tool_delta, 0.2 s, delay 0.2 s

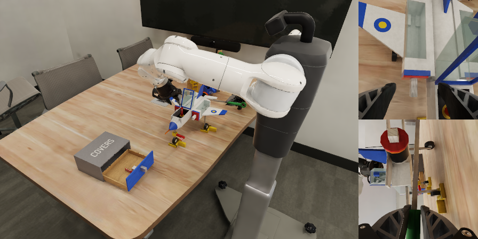R 280 657 1138, -86 6 -51, 10 99 -6, 14. L -21 581 998, 42 86 29, 84 -24 -49, 53. Camera 744, 0 56 83, 100 0 0

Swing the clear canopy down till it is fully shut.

R500500500500500500486 L547558444515476505524
